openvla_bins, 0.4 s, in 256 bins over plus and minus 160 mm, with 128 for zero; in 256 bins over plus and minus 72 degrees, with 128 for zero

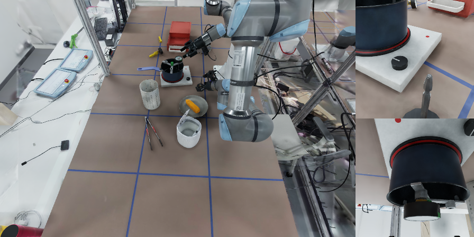R 33 -468 1323, -85 43 30, 21 80 -56, 75. L 173 -247 1386, -45 -14 88, 80 -49 34, 80. Camera 1017, 0 -57 -82

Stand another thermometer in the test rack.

128 128 128 128 128 128 220 128 128 128 128 128 128 117
